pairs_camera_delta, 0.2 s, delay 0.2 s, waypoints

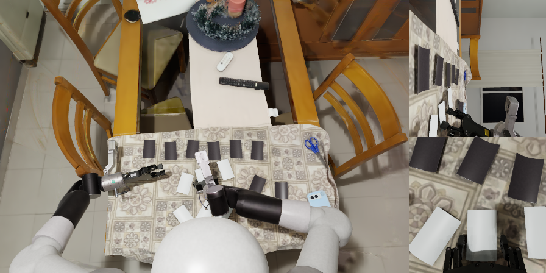R 0 172 1248, -16 -13 98, 95 -28 12, 56. L -165 124 1174, 97 -23 10, 0 -39 -92, 69. Camera 1243, 0 -38 -92

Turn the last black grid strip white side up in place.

R: position x=+26 y=-19 z=-40 rotation rx=+0.2 ry=-0.4 rz=+0.1 grip=+1 | L: position x=+0 y=+0 z=+0 rotation rx=+0.3 ry=+0.2 rz=-0.3 grip=+1
